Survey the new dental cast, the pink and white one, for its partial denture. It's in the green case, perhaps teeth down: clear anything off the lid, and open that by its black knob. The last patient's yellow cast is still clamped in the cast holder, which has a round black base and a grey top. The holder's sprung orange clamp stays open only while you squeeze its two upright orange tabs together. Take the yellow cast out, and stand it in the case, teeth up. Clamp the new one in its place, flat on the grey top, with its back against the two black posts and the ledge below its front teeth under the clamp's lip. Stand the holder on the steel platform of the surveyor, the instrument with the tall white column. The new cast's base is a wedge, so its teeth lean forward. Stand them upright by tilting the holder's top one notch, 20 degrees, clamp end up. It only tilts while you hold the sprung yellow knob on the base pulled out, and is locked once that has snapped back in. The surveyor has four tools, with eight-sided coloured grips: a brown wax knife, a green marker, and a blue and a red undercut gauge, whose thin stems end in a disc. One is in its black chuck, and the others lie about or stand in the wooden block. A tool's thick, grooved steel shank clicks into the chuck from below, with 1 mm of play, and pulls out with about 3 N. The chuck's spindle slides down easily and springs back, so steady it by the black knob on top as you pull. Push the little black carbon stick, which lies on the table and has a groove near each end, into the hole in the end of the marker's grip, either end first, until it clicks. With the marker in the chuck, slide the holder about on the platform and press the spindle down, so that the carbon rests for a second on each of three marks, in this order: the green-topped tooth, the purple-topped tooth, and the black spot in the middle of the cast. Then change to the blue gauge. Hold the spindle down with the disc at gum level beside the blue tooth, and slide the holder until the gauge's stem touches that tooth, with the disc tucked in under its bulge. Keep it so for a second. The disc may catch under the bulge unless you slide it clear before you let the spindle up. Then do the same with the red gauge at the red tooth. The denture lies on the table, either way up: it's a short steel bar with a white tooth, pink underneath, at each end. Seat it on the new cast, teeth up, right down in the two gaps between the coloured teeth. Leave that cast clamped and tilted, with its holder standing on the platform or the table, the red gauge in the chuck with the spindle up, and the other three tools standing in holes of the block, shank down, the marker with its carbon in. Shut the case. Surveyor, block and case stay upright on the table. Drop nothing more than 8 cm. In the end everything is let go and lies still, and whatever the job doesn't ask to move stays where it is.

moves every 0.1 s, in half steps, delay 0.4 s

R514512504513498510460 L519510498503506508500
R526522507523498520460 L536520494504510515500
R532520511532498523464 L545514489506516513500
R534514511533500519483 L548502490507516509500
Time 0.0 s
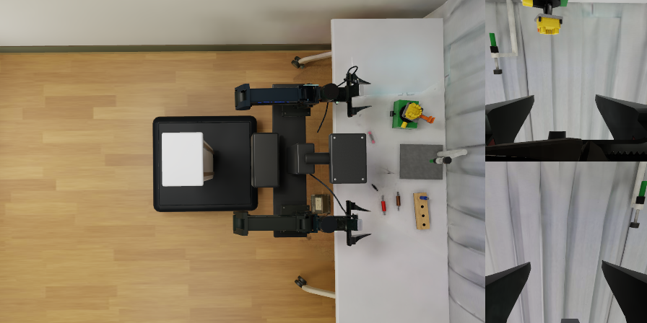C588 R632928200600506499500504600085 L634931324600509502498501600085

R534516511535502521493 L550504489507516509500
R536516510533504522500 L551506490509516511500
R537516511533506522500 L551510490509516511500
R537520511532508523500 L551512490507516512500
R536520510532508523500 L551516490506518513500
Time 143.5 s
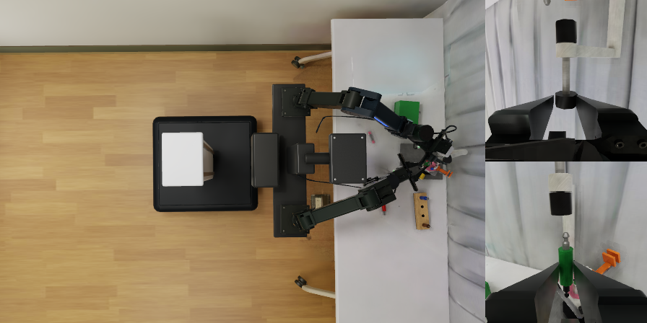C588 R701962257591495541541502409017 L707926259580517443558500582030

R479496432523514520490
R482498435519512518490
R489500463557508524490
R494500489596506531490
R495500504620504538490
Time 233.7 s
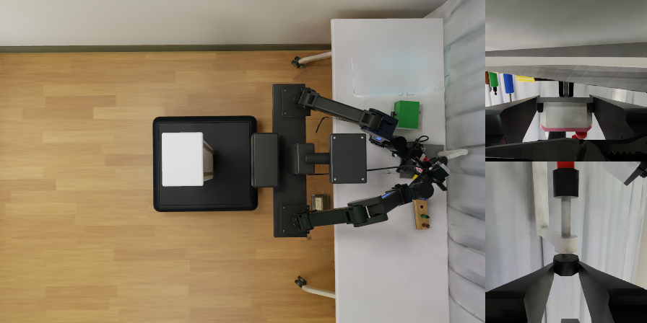C588 R707936261572517567432500574028 L707983255583514446555501584068

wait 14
L501498504
L501498507
L501498507
L499498506
L501500507
L501498507
L499498506
L501498504
hold
hold
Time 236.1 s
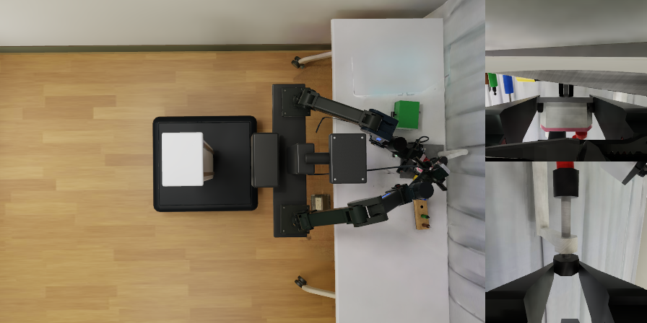C588 R707936261572517567432500574028 L707983254583514446555501584068

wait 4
L501500507
L500500513
L498500517
L498500517
L499500508
hold
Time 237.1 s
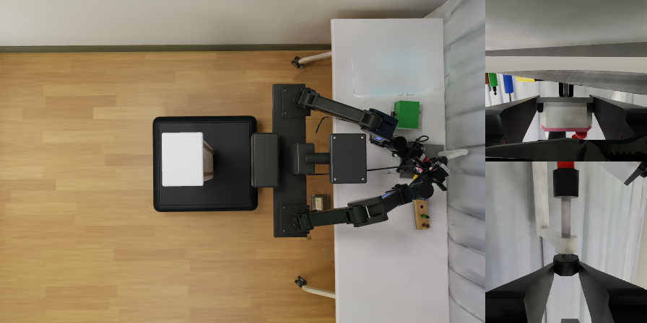C588 R707936261572517567432500574028 L707983255583514446555500584068

R500488500
R500474500
R500464500
R500460500
R500458500
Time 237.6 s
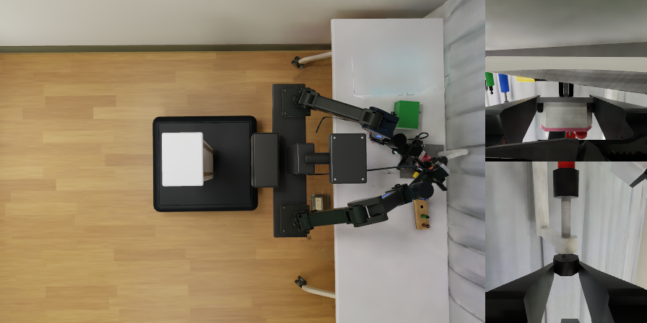C588 R707936261572517567432500574028 L707983258583514446554500584068

R500456500
R500468500 L483500504
R500482500 L467500506
R500490500 L475500504
R500490500 L476500502
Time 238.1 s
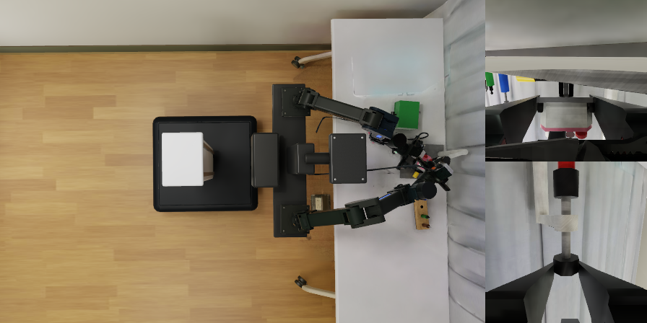C588 R707929261572518567432500574028 L707983258583514446554500584068

R500490500 L473500501
R500490500 L472500500
R500492500 L483500498
R500492500 L486500498
R500494500 L484500500
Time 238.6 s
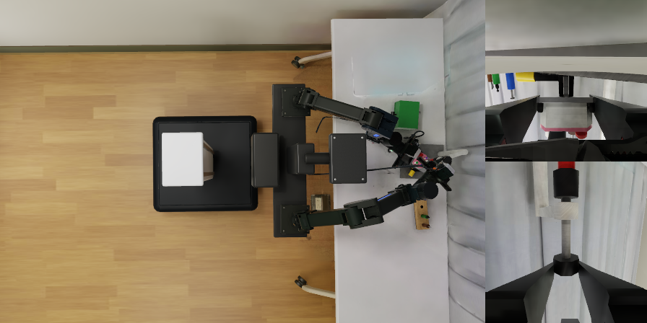C588 R707927261572518567432500574028 L702983260583514447554500584068

R500496500 L482500499
L482500499
L482500499
R500496500 L483500498
L489500496
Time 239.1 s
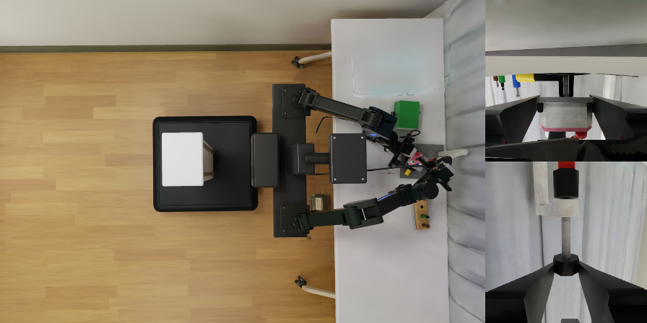C588 R707926261572518567432500574028 L698983261583514447554500584068

L496500495
L496500495
L496500495
L496500495
L498500497
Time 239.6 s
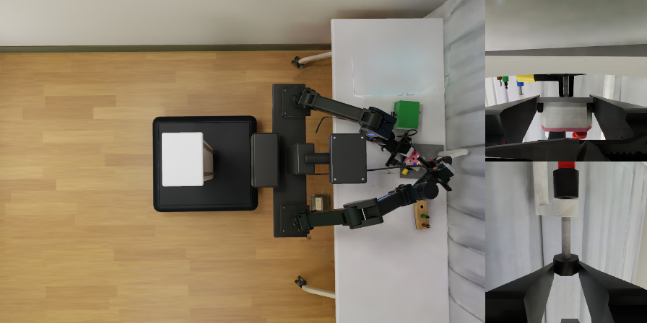C588 R707926261572518567432500574028 L695983262584513447554500584068

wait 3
R500498500500500500529 L499502498
R500498500500500500529 L499504498
R502500499500502500520 L499504498500502500517
L499504498500500500517
L500508500501500502513
L498528507505498509500
L497534510506496511500
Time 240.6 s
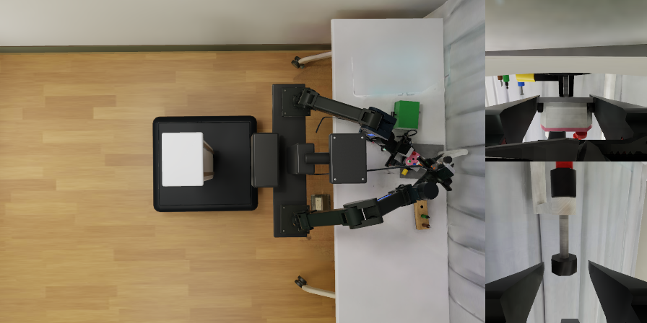C588 R707926262572517568431499573054 L695983261583513446554500584070

L499528508505496509500
L499522508502498506500
L499516506
L500508503
R477498480 L480486511
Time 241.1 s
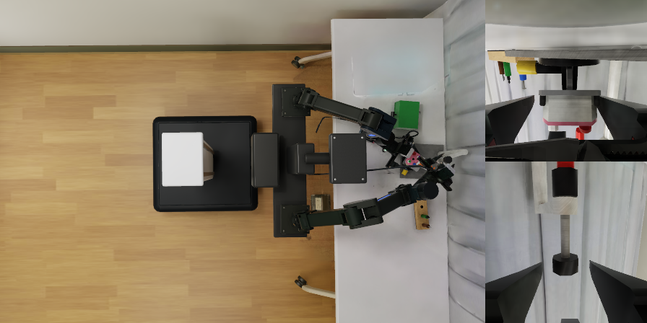C588 R707926261572517567432500574055 L695981260583510445555500583084

R455494459500500503500 L462468523
R468490467 L475464517
R478500482512496508473 L477460519498500501500
R474514490523494520473 L460464524499498511500
R477518493531492526484 L460472524499496524491
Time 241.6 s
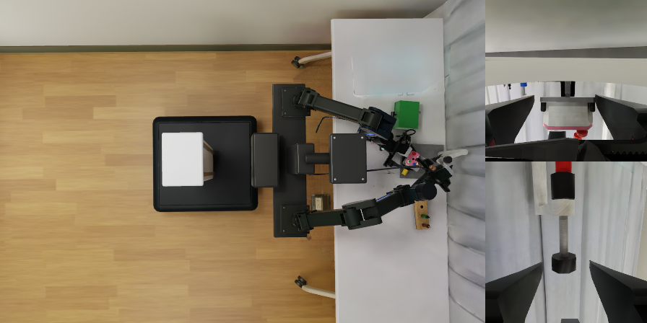C588 R704926259573518566433499574055 L692983262583515446554501584084

R485514497532494528500 L468488521499492534491
R487516503534492529500 L472502520500490541494
R486524501532492533500 L472506520499488544500
R487524500531492532500 L471508518499486544500
R487522503531492532500 L469508519501484543500
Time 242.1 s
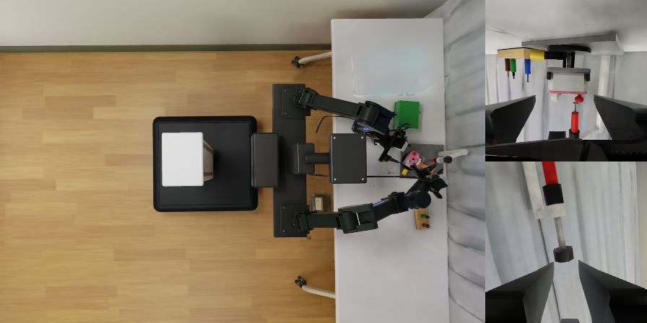C588 R698926255569517570432481571029 L684976268582523448553506585078

R487524503529492533500 L468510518502484544500
R486524501527492534500 L468508518504484543500
R487522500527492534500 L468508518502482542500
R487522500527492534500 L468506518504482540500
R486524501527492534500 L468504518504480540500
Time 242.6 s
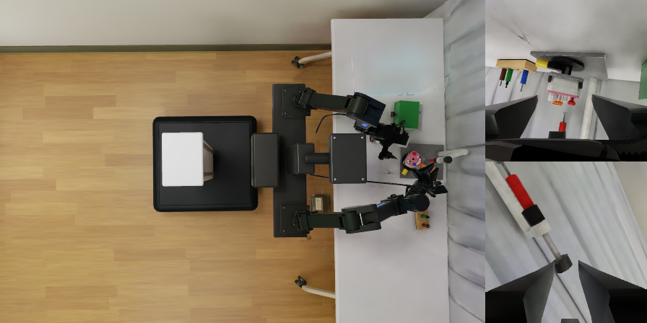C588 R696930256562515577438449559029 L677976272575550456539521590075

R484524500526492536500 L469502519506480539500
R484522500524492537500 L469502519507478538500
R487520500524492537500 L468502521507478538500
R487522500524492537500 L467502519510478538500
R487524500523490535500 L467500519510478538500
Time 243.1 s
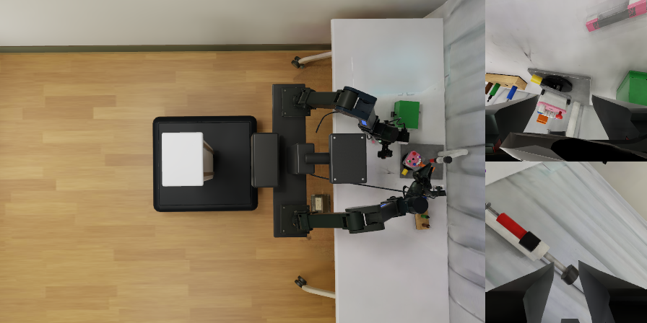C588 R693935256554513583453423543029 L670977276560573468518527595075

R487522500521490537500 L465500520511476537500
R487520500521490537500 L466500522513476536500
R487516500521490537500 L465502523513476536500
R487518500520490538500 L463504524516476536500
R487518500518490539500 L463516524517474535500
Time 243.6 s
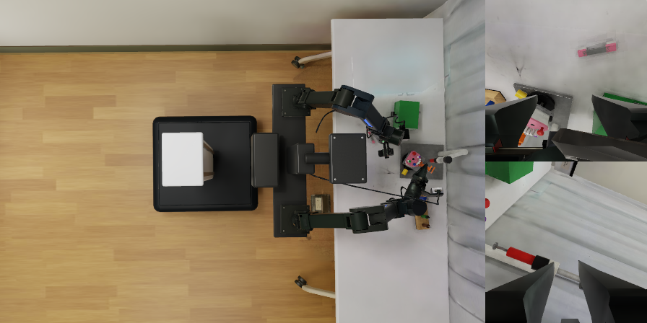C588 R690939256545512589476406525029 L663977280539590481494522597075

R487518500517490538500 L465526523519474533500
R490516500515492532500 L474536516513484523500
R492512499512494524500 L487538510507492509500
R494510499508494519500 L498534504
R494508499507496515500 L501528502503498500500
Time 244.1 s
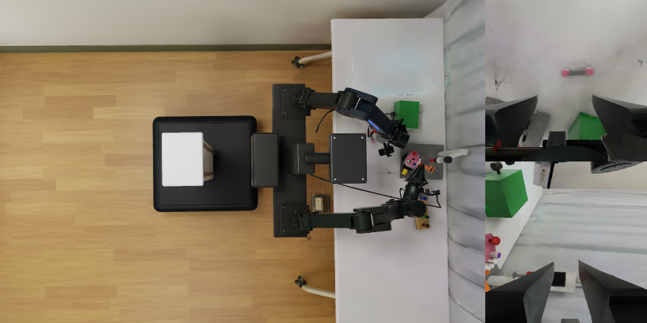C588 R687943256536510593505401509029 L656979285514599497472507596075

R496510498506496513500 L503520500
R493514498508494519500 L503510500
R490516497508492527500
R490514497509494524500
R492514499507494525500
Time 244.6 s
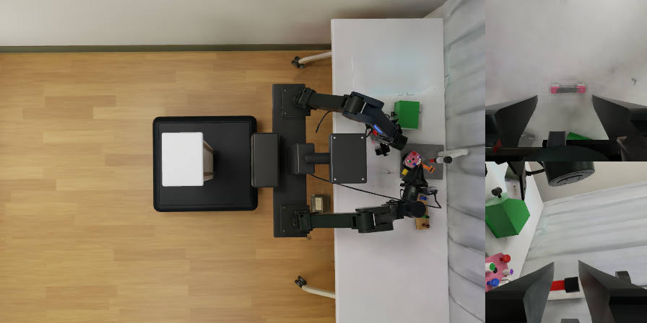C588 R685945257531509595522402502029 L653988286506600501467501594075

R490516500508492527500
R492516499508492527500
R493512498505494516500
R496506498502498506500
R498502497
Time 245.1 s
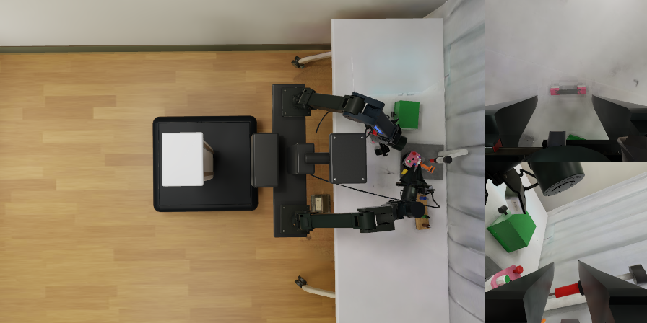C588 R684948257525508596539408497029 L653989286506600502466501594075

R499504498
R499504498
R499504498
R499504498
R499504498
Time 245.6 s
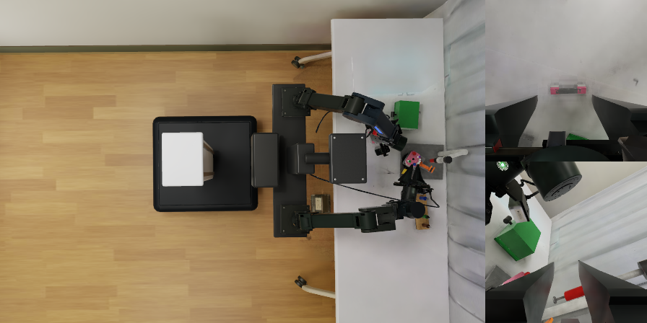C588 R683949257522507597548412496029 L653988286507600502466500594075

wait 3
L500514500
L498528501
L500536500
L502536499
L502520499
L502508499
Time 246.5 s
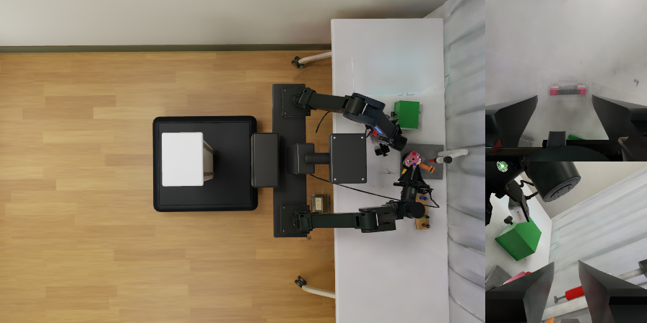C588 R683949257522507597548412496029 L653990286506600502466500594075

L503500500499500498471
L500500500500500500471
L500500500500500500483
L500500500500500500492
L500500500500500500492
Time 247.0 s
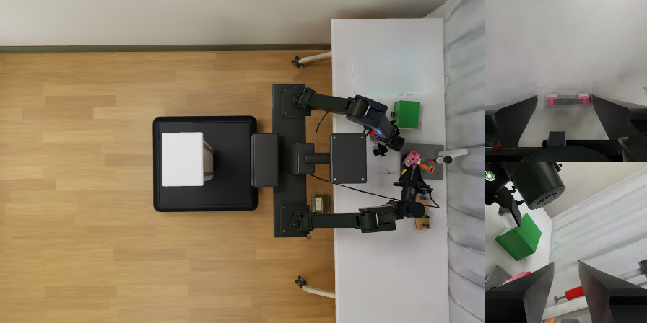C588 R683949257522507597548412496029 L653995286506600502466500594069

L500500500500500500492
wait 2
L500470500
L498442501
L502450499
L503478500
L497496502
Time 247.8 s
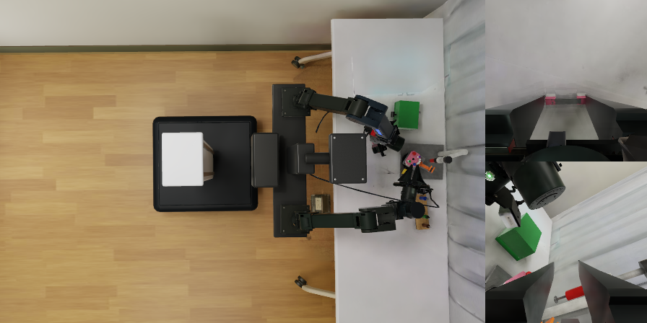C588 R683949257522507597548412496029 L653995286506600503466500594055

hold
hold
hold
L504484499488504489490
L508472497475508479490
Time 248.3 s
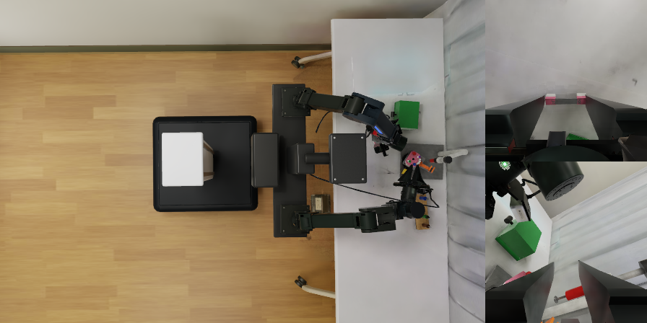C588 R683949257522507597548412496029 L653988286506600503466500594055

L514466492468512472490
L518466488466514471490
L517464486467516468490
L519462485468518467490
L519460485468518467490
L519460485470520465490
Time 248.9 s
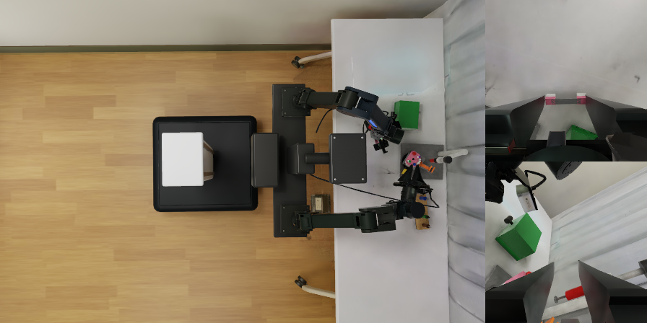C588 R683949257522507597548412496029 L653984287518598489470516594055

L517460486471520464490
L517458486471522464490
L519454485473522463490
L517454486474522462490
L514454486473524460490
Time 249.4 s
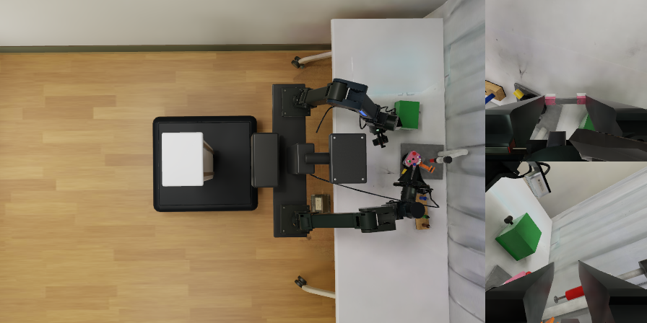C588 R683949257522507597548412496029 L655976286537586465488542590055

L516452488475524459490
R482500517501492502500 L514450486476524457490
R467500532501484502500 L513452487479524458490
R455500543501480502500 L510454487480524459490
R452498546500480500500 L508454488479524458490
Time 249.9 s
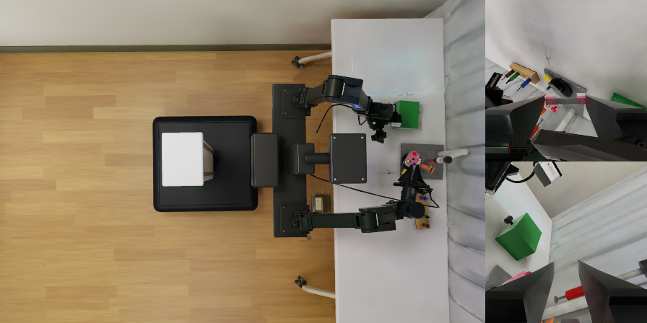C588 R683949257522507597548412496029 L657969285550566443512559580055

R455496543500480500500 L507454489481524457490
R457492542500480500500 L505452491482524455490
R457494542500480500500 L505452491485524456490
R463496537500482500500 L501456492488522459490
R474496526500488500500 L499466493491518469490
